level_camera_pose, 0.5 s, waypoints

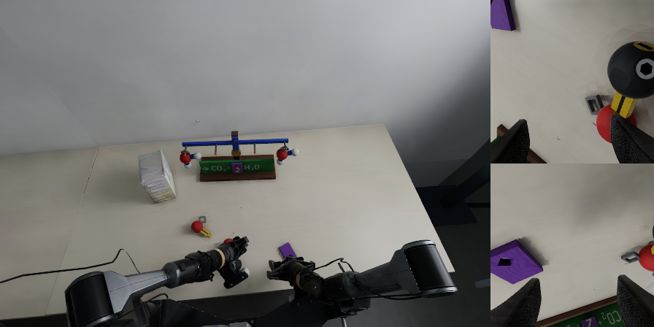R 91 912 214, -41 77 49, -91 -33 -25, 60. L -53 885 252, 39 81 43, -76 55 -35, 63. Camera 983, -2 83 56, 100 3 0
R523728304459577549409467475060 L487721313539581543424555465063

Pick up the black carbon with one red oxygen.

R523728303459577549409467475060 L482729303525591534411536471064
